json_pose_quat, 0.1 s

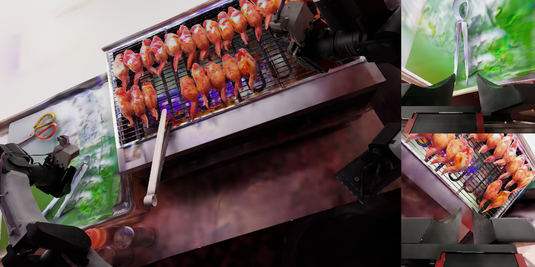R 270 -293 345, 71 15 -69, 41 -88 23, 22. L 501 476 192, 22 3 -97, -87 -45 -21, 49. Camera 12 -3 890, 44 1 -90, -54 -80 -27
{"right": {"position": [0.270, -0.293, 0.345], "rotation": [0.024, 0.886, 0.245, 0.393], "gripper": 0.022}, "left": {"position": [0.501, 0.476, 0.192], "rotation": [0.071, -0.847, 0.519, -0.088], "gripper": 0.049}}

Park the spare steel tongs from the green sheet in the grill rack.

{"right": {"position": [0.272, -0.313, 0.360], "rotation": [0.006, 0.908, 0.207, 0.365]}, "left": {"position": [0.504, 0.481, 0.194], "rotation": [0.079, -0.846, 0.519, -0.091], "gripper": 0.048}}
